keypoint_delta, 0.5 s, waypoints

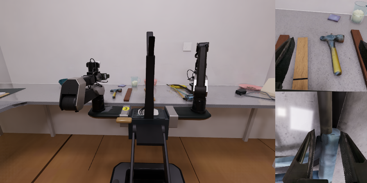R 503 353 1064, -2 99 14, 99 0 12, 30. L -262 180 926, 4 9 100, 100 -5 -3, 88. Camera 389, 0 31 95, 100 0 0

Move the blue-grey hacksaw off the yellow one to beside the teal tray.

R489469496531501502471501495
